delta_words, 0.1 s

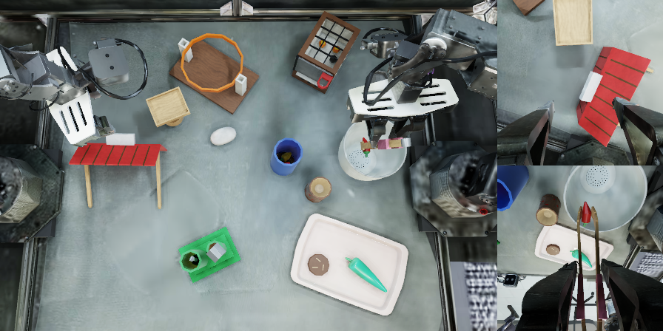R 233 618 176, 1 96 -28, 99 2 11, 21. L -248 663 238, 24 97 10, 39 0 -92, 65. Camera 845, 2 98 21, 100 -2 0

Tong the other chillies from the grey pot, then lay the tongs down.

R left 29 up 16 away 4 tipnear 1 cw 16 tipleft 1 close 21 L right 0 tipaway 0 open 1
